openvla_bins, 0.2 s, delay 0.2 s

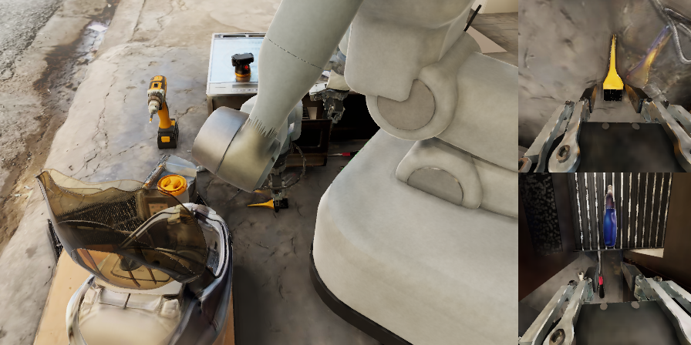R 200 -135 1231, -16 68 71, -8 -73 68, 41. L 46 82 1114, 3 76 65, -7 -64 76, 52. Camera 795, 0 -76 -65

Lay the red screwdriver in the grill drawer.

148 143 138 124 125 128 83 128 126 127 128 128 127 0
